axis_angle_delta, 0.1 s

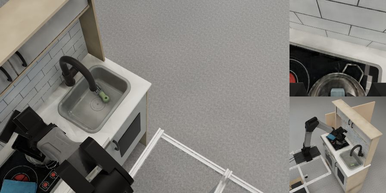R 414 -30 24, 57 16 -80, 26 -97 -1, 35. Camera -36 49 985, 26 -39 -88, -84 -55 0

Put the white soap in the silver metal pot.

position: 0.1 0.0 0.5; rotation: -0.12 -0.99 0.02 0.6; gripper: 3.5
